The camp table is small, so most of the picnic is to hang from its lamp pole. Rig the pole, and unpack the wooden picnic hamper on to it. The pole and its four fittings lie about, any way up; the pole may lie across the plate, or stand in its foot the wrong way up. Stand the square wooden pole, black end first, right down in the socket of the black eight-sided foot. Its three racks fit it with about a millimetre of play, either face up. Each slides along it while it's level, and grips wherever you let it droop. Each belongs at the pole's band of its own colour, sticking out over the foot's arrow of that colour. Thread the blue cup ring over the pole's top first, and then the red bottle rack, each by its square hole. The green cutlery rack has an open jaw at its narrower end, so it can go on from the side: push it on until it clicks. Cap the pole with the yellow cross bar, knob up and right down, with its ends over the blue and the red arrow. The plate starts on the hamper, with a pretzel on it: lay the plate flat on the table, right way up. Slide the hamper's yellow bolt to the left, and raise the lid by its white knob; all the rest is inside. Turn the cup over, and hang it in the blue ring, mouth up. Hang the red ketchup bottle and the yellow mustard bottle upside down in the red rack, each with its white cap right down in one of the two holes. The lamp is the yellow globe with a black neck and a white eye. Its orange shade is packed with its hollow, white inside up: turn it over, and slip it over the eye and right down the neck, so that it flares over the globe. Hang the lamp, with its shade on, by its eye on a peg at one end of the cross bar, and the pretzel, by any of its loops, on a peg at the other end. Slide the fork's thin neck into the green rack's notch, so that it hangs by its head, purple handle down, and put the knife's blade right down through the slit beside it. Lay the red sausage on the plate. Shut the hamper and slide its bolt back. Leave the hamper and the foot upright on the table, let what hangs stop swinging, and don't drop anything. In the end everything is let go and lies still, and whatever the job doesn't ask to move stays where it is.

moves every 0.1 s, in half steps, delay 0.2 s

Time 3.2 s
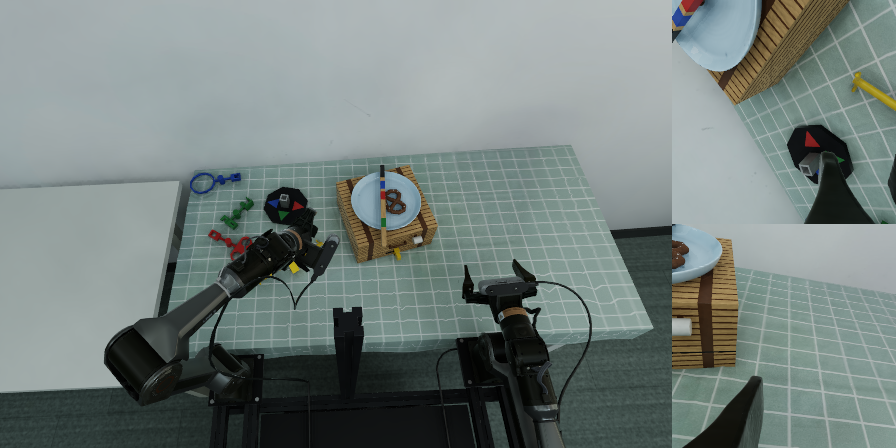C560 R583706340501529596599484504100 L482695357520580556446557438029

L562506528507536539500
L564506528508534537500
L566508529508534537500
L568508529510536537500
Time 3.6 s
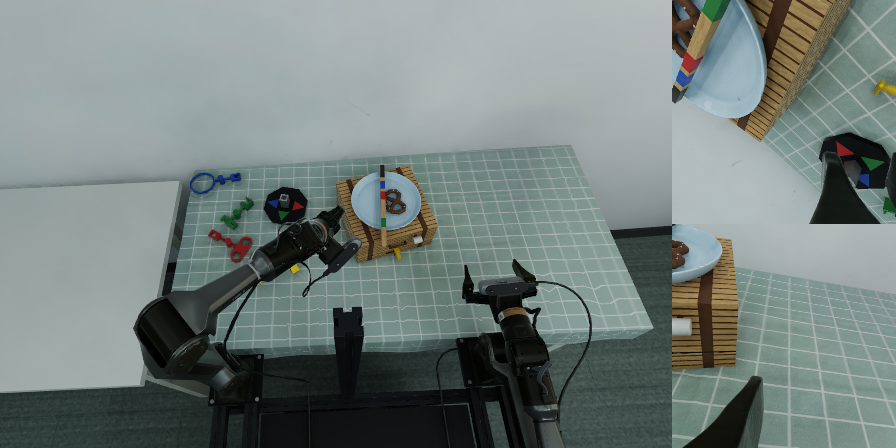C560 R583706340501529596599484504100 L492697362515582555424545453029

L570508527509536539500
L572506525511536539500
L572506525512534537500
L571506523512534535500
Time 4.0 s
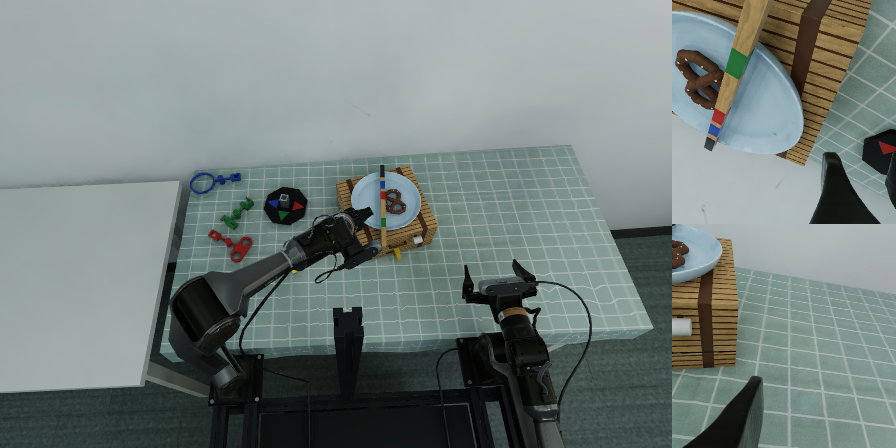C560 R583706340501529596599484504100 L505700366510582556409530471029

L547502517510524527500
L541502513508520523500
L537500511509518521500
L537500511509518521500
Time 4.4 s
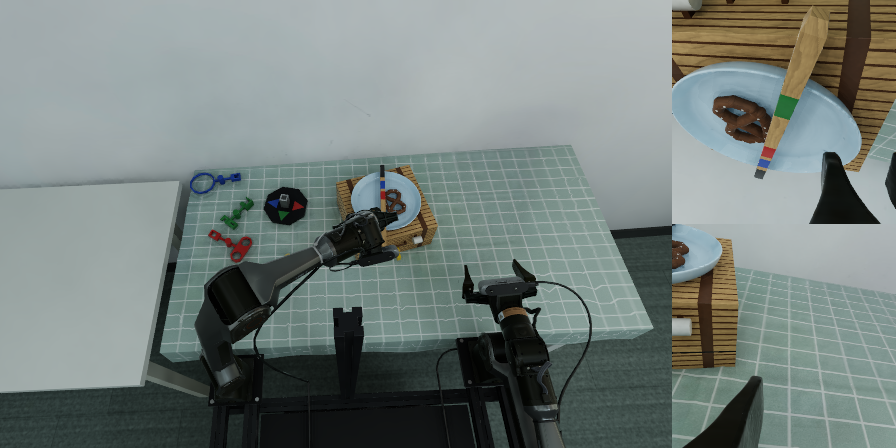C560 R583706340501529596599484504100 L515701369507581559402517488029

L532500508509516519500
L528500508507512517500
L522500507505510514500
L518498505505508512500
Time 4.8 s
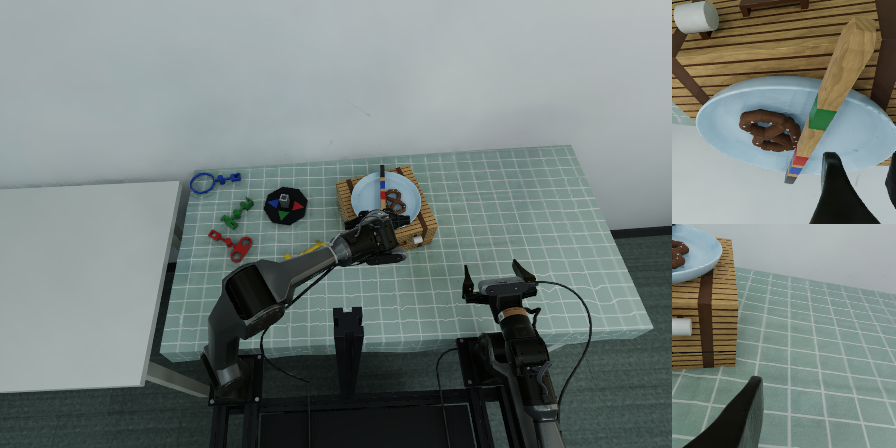C560 R583706340501529596599484504100 L521703370506579561400509498029

L516498505505508510500
L516498503505508510500
L516498505505508510500
L512496503503504508500
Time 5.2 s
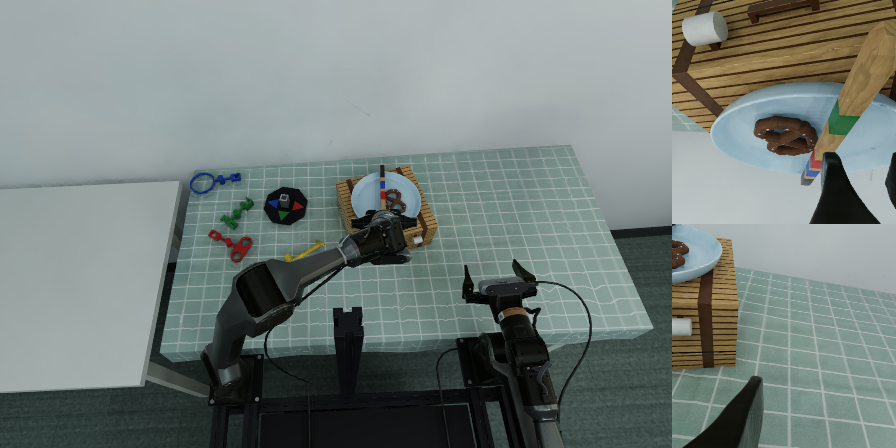C560 R583706340501529596599484504100 L524703371505578562400504503029

L506494502502502506500
L500494502
L498494502
L500496500
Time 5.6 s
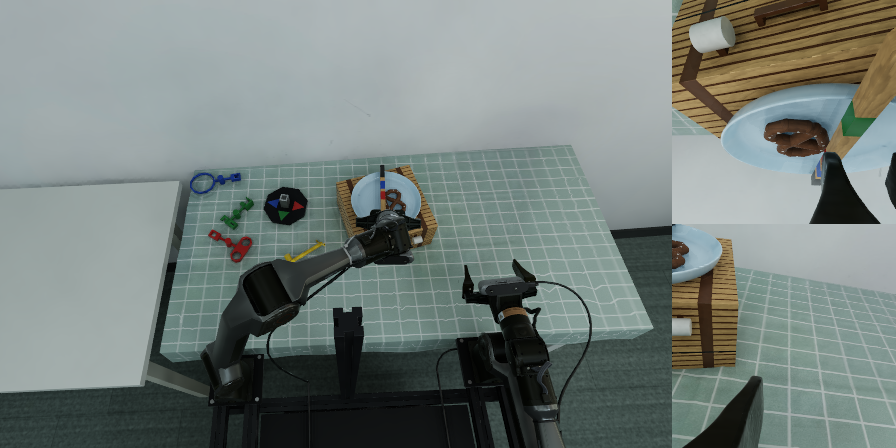C560 R583706340501529596599484504100 L525703371504578563400501505029

L500496500
hold
hold
hold
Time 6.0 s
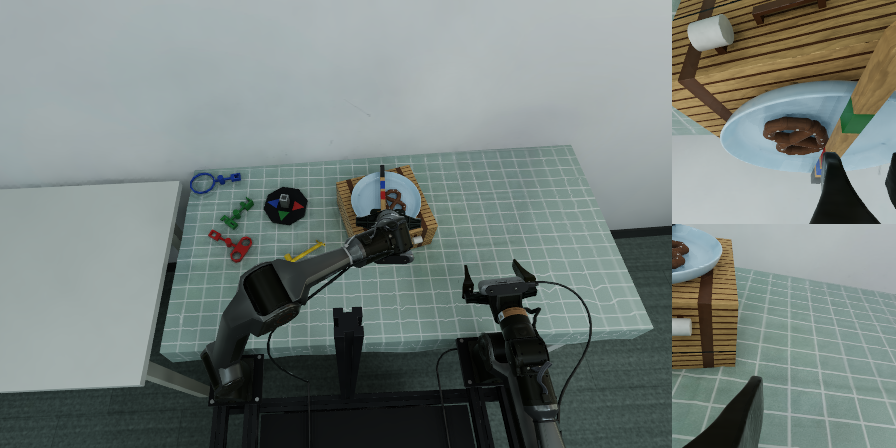C560 R583706340501529596599484504100 L525703371503578563400500505029

hold
L499514518502500498500
L498526532
L498526528504500498500
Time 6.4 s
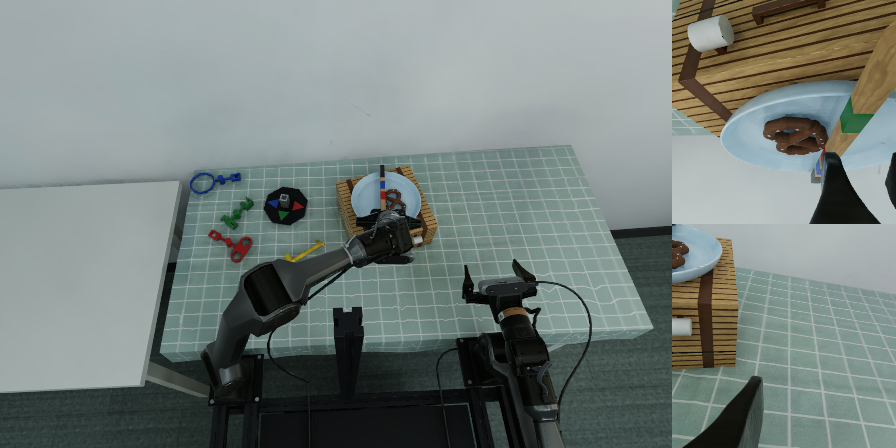C560 R583706340501529596599484504100 L525703371503578563400499505029

L496530530
L498530528
L498530528
L499526522
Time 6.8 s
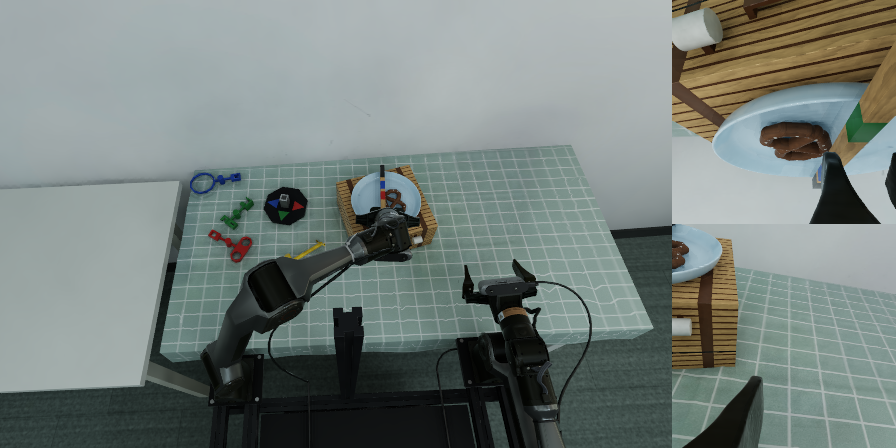C560 R583706340501529596599484504100 L525707375503577564400499506029

L499520518
L499516516
L501514516
L501514518
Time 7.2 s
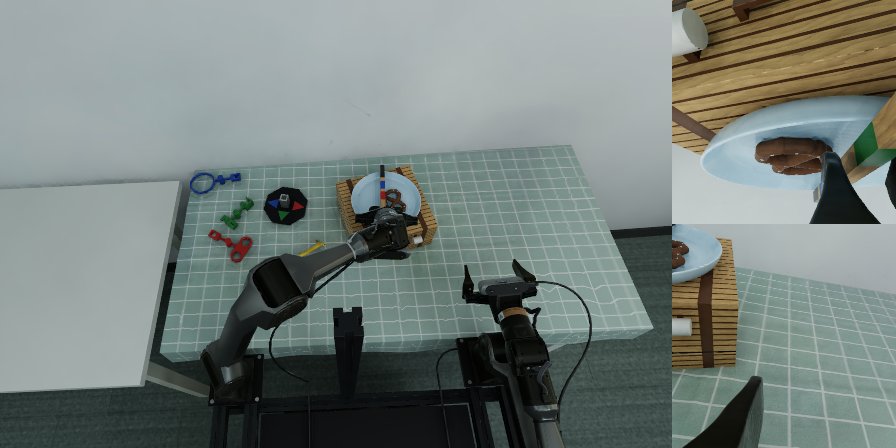C560 R583706340501529596599484504100 L525711378502577564400498506029

L501514518
L501510516
L501504512
L501498508
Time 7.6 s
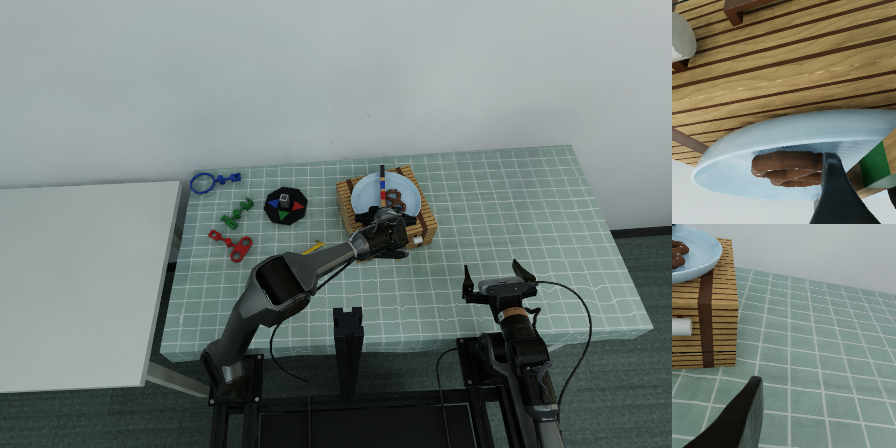C560 R583706340501529596599484504100 L525714380502577564400497506029

L502496506
L502498506
L502498506
hold
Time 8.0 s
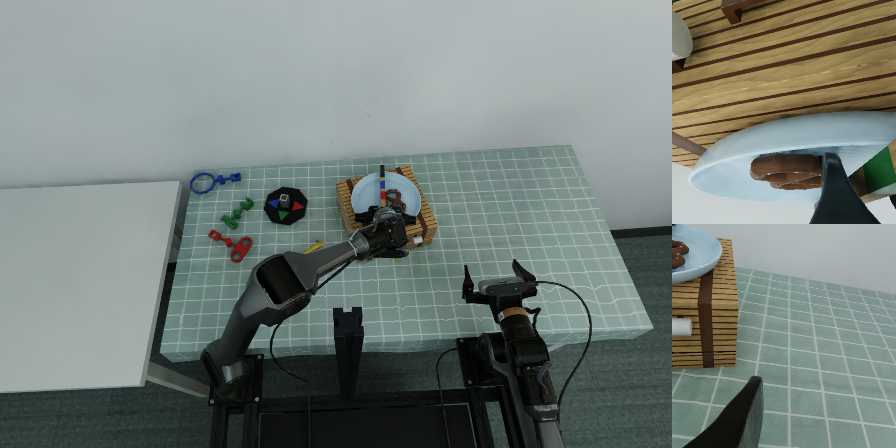C560 R583706340501529596599484504100 L525714380502577564400498505029

hold
hold
hold
L500500498500500500471
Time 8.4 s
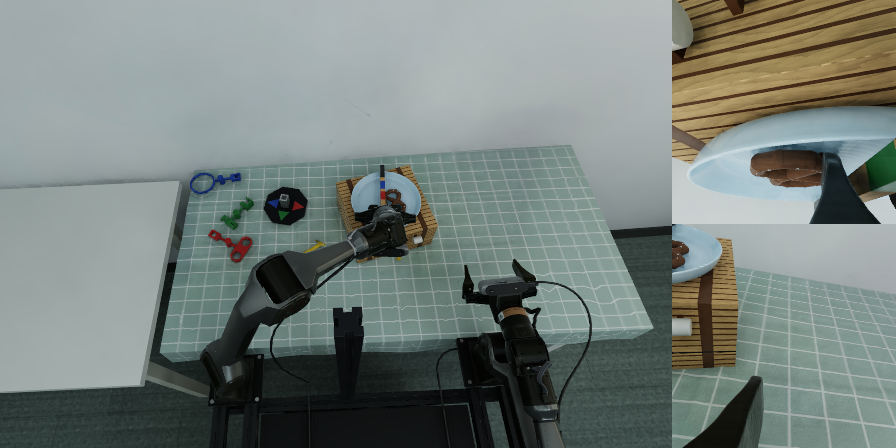C560 R583706340501529596599484504100 L525714381503577564400500505029

L500500500500500500471
L500500500500500500486
L500500498500500500489
L500500498500500500489
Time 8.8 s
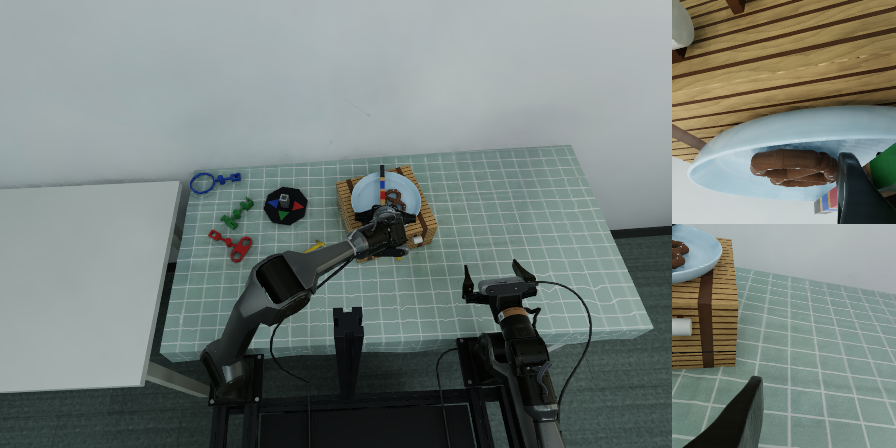C560 R583706340501529596599484504100 L525714381503577564400500505012

L500500500500500500489
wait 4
R486488505502492502500 L498478498
R471476508504486506500 L498458498
R451458515507476511500 L492456501498494498490
R437440518511468513500 L486460501496490494490
R449448515511474511500 L486476501494490494490
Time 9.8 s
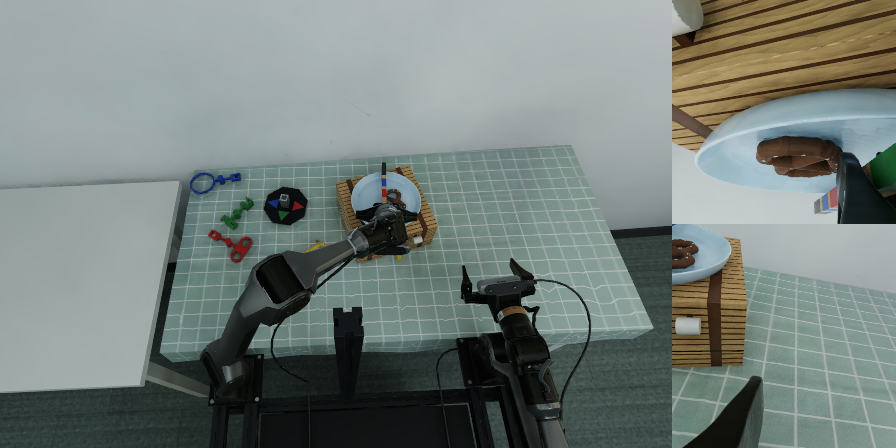C560 R579704341494529595599486510100 L526710382504576565400501505012

R445448514511474511500 L480490505493486489490
R439448516509472511500 L476500506491482485490
R447452514509476511500 L478502506491484487490
R441448512509474513500 L474506506489478481490
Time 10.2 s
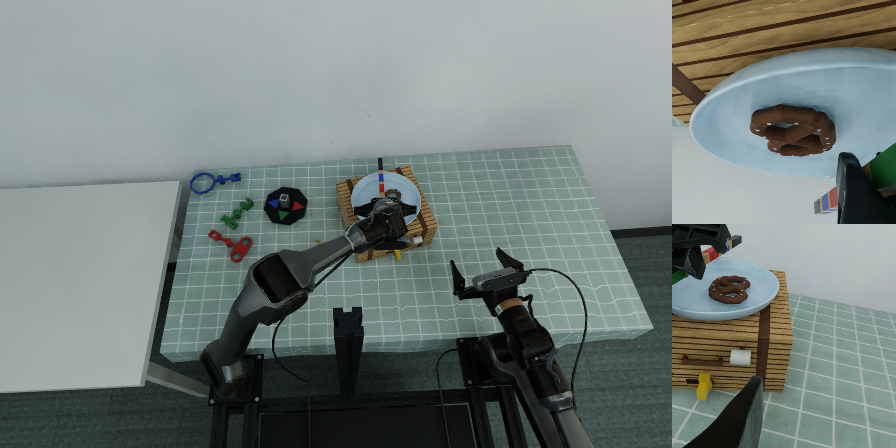C560 R570697343477525594596491526100 L524708383503577563400505499012

R433448511507472515500 L469510508490474477490
R439452510507474513500 L474508506489476479490
R435452510505474512500 L476506506490476477490
R429452507505474514500 L476502506490474475490
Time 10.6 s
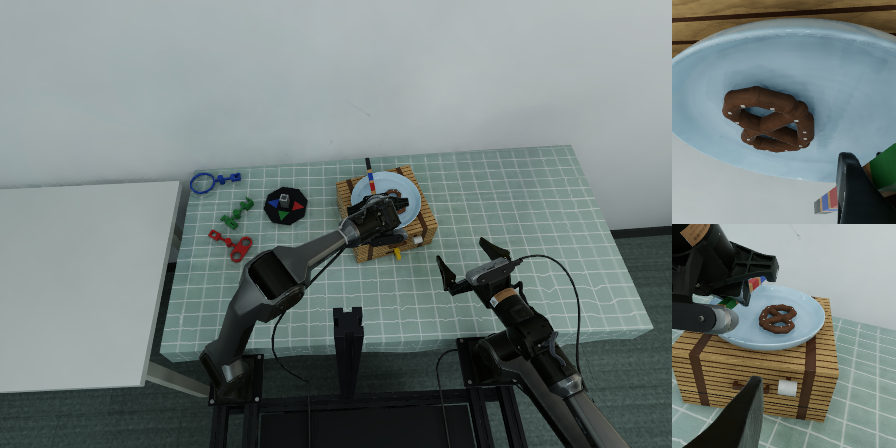C560 R560691344461521590591496541100 L519709385502579561402514486012

R433454508503476514500 L478500504492476475490
R427456505503474514500 L478498504492474475490
R422458505503474514500 L480496505494474474490
R423460505501474514500 L482494505494476474490
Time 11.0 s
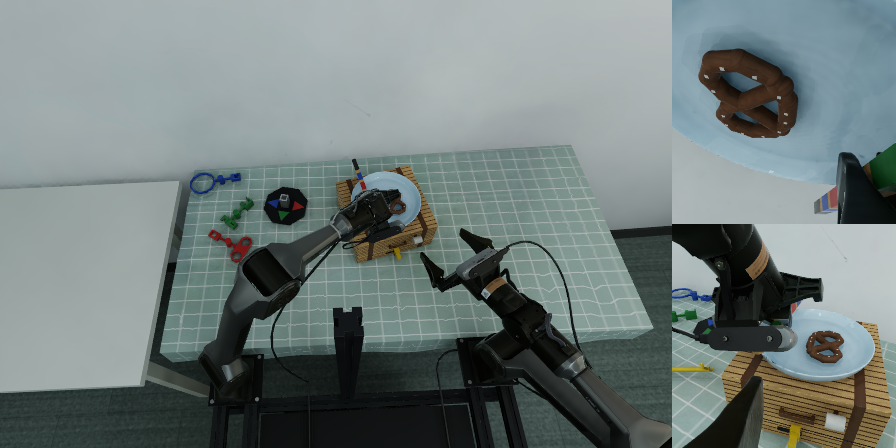C560 R549685345447518583584500554100 L515709387503581558407524472012

R422460501501476516500 L478490506494472470490
R420462497501476516500 L475486508492468467490
R444472496501484512500 L471480510492464463490
R472480498501492508500 L471478510493464461490
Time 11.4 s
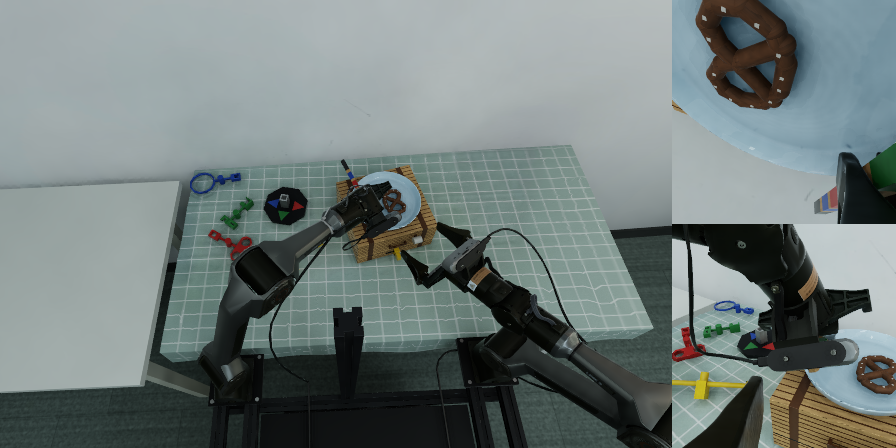C560 R536681345435516574575506565100 L512708390506581558416536458012

R492486501 L471476508495464462490
R496488504 L471474510495464462490
R496490504 L471474510495464462490
R498490504 L469474510495462460490
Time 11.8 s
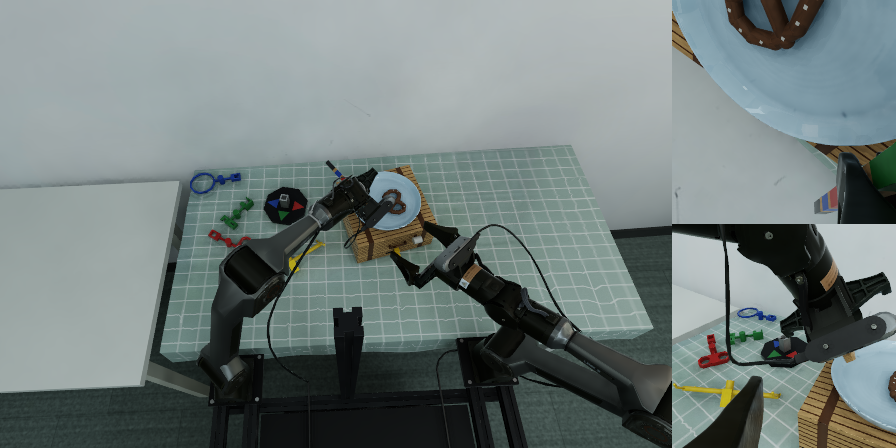C560 R533680344431514571573509568100 L506704392509581558434549442012

R498492502 L467476510495462460490
R498494502 L467478512495462460490
L467478514497464460490
L465480514497464460490
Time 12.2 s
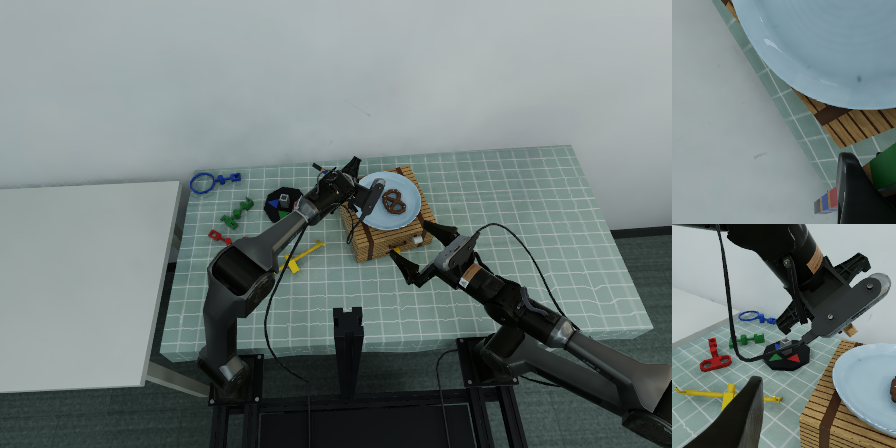C560 R532679345431513571572509568100 L501700395513580559458558430012

L465480514495464460490
L467482512495462460490
L467484512495462460490
L469486510495464460490
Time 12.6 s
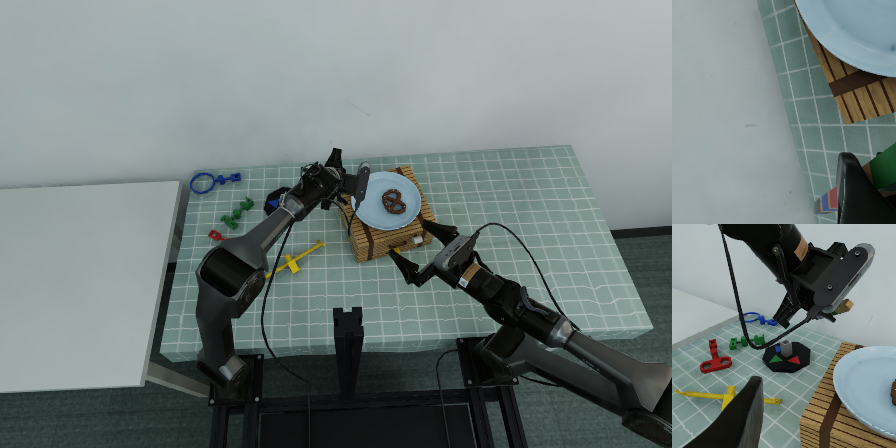C560 R532678345431513571572509568100 L494697399515578561485563424012

L469486510495464460490
L469484510495464458490
L471484510497464458490
L471484508497464458490
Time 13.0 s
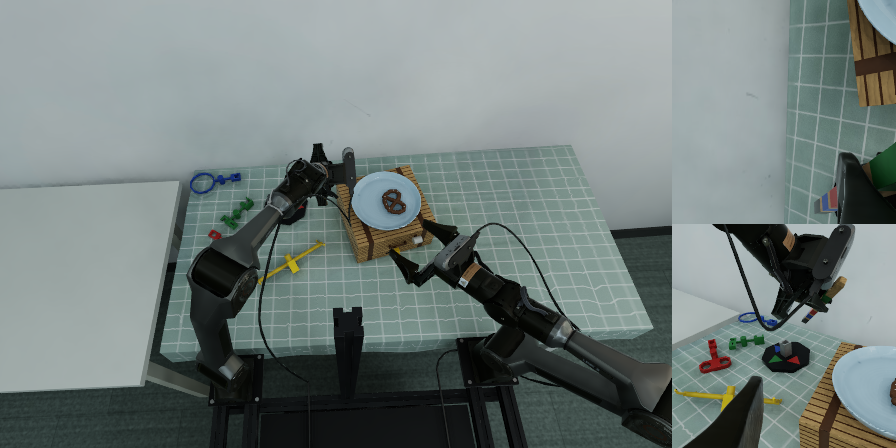C560 R532679345431513571573509568100 L488695401517576563513562422012

L471484508497464458490
L471484508497464458490
L471484508497464458490
L472482506497464456490
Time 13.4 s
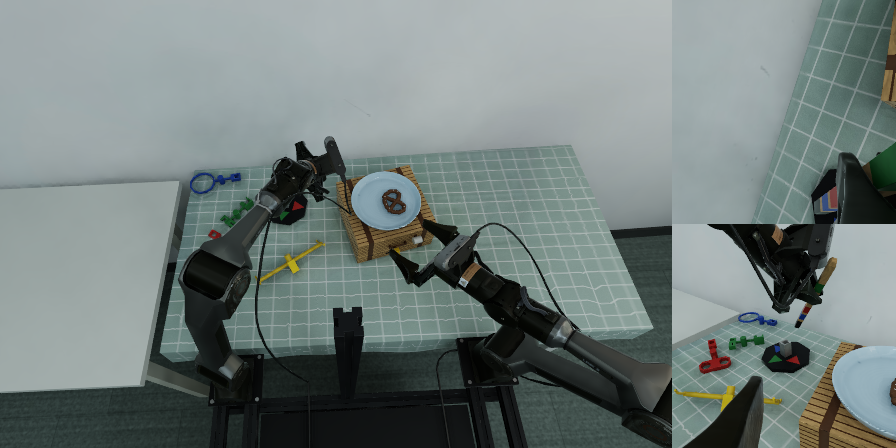C560 R532679345431513571573509568100 L483694403519573566540555427012

L470482506497464456490
L467482508497464458490
L463484508497464458490
L461484507497464458490
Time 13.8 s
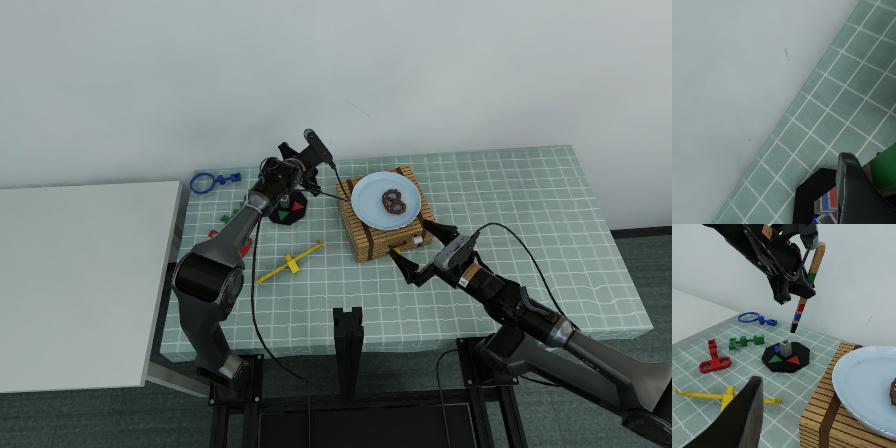C560 R532679345431513571573509568100 L477692405520570568564544437012

L458484505497462458490
L456484505497462460490
L452486505499462460490
L447488506499462460490
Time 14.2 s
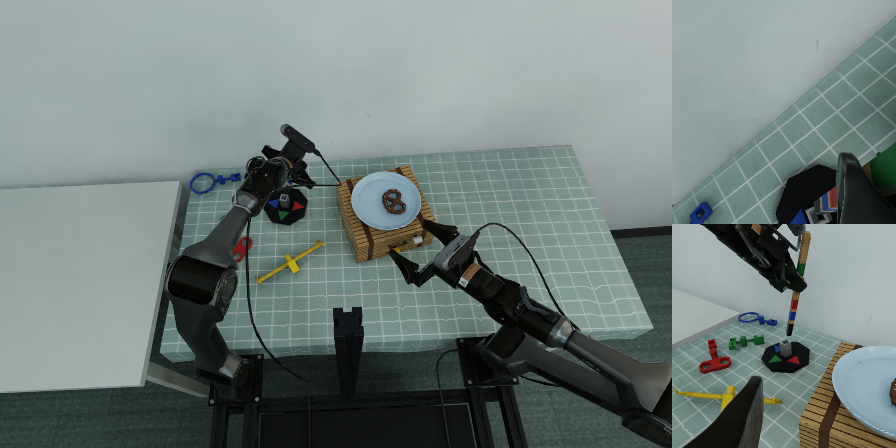C560 R532679345431513571573509568100 L469691406519568571583528452012

L450488505499464462490
L454488503500468466490
L470490502500476474490
L476492500501482478490
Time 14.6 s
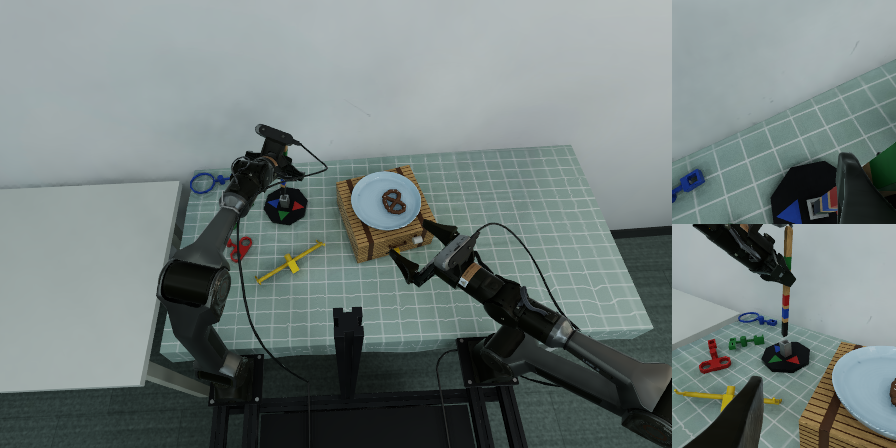C560 R532679345431513571573509568100 L460690407516566574594512469012

L480494501501484480490
L486492499501488484490
L494498500503492490490
L500504498503496492490
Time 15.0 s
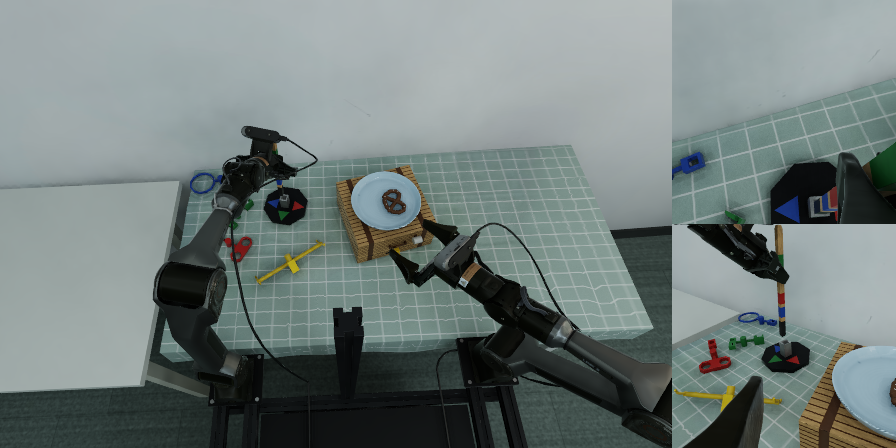C560 R532679345431513571573509568100 L456690408514565575597504478012

L500508500502496494490
L502510500502498494490
L502512500502498494490
L502512500
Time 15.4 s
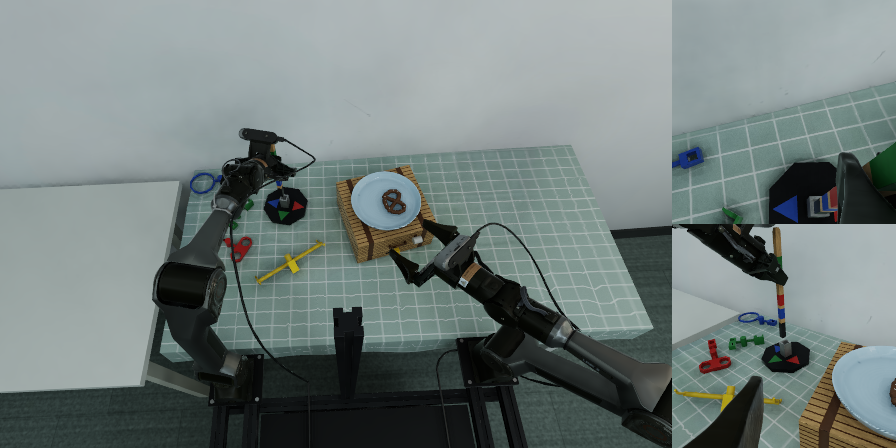C560 R532679345431513571573509568100 L456691408514565575598503479012

L500508500
hold
hold
hold
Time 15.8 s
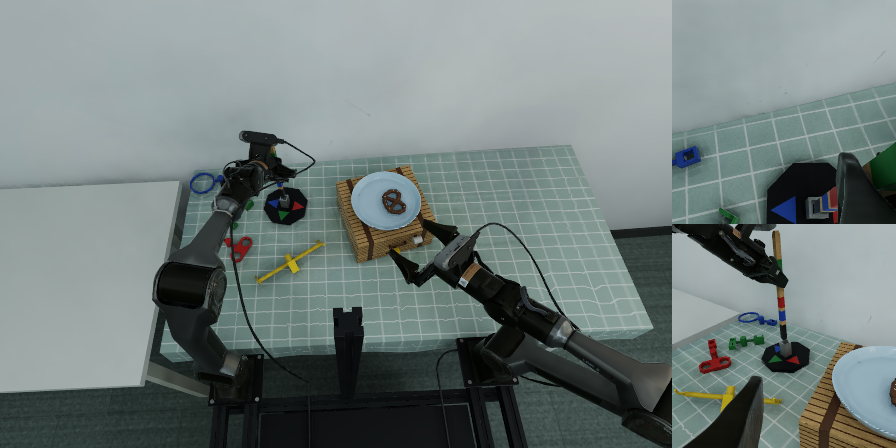C560 R532679345431513571573509568100 L456692408514564576598502480012

hold
hold
hold
hold
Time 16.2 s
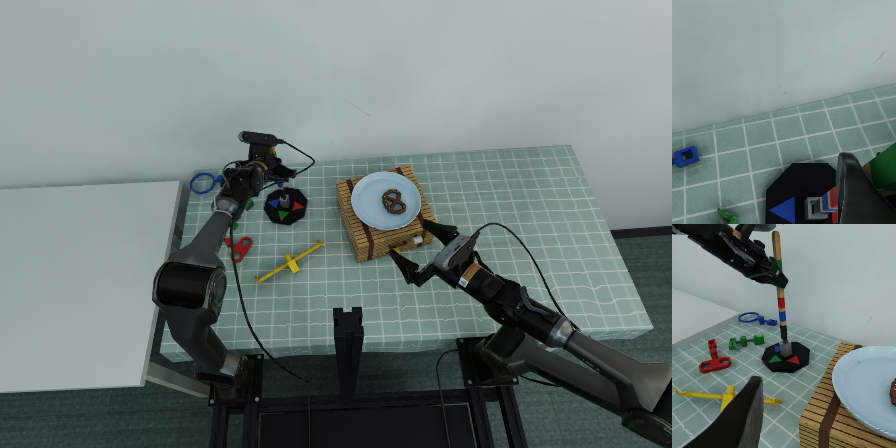C560 R532679345431513571573509568100 L456693408515564576598501480012

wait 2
L502502500500498500490
L502504500
L502506500500496498490
L502508500
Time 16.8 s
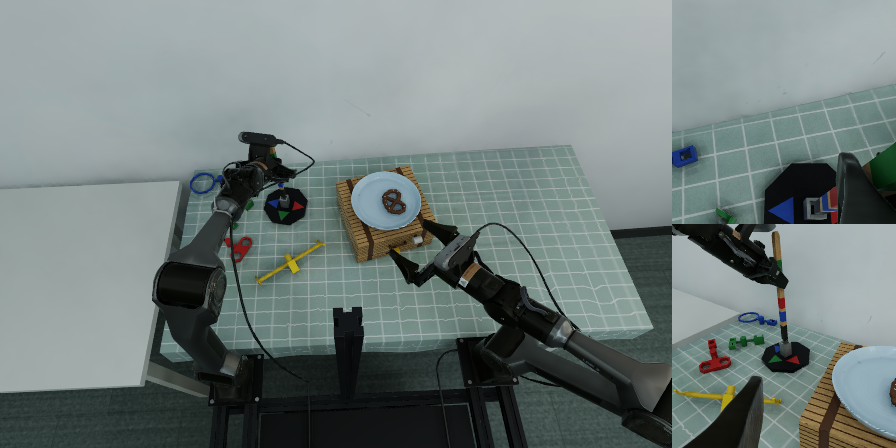C560 R532679345431513571573509568100 L456693408515563576598500481012

L502510500
L504510500
L504510500
L504510502
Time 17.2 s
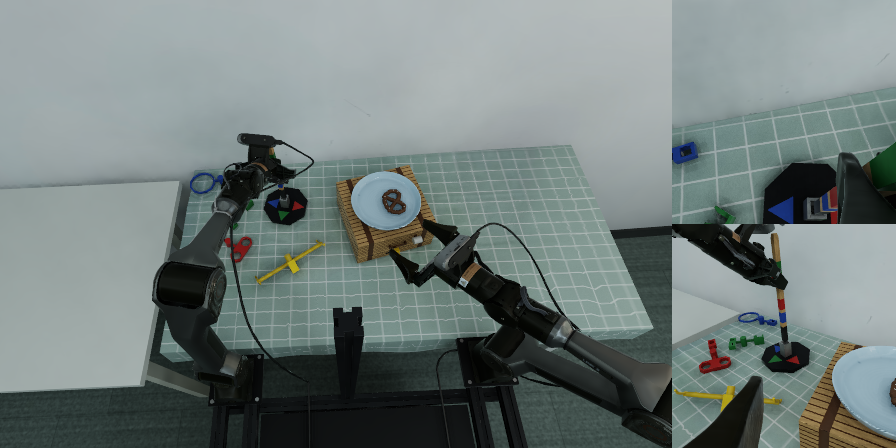C560 R532679345431513571573509568100 L455694408514563576599499483012

L504510502
L504510500
L504512500
L504512500
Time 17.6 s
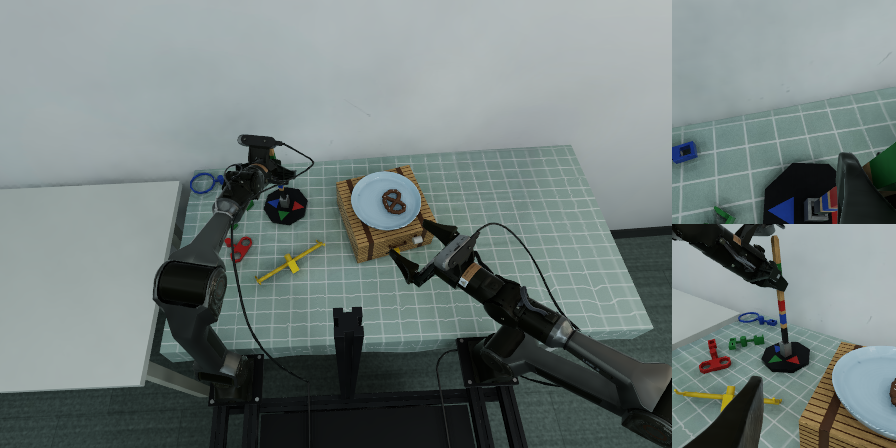C560 R532679345431513571573509568100 L455695408514563576599499483012

L504510500
L504510500
L504510500
L504510500
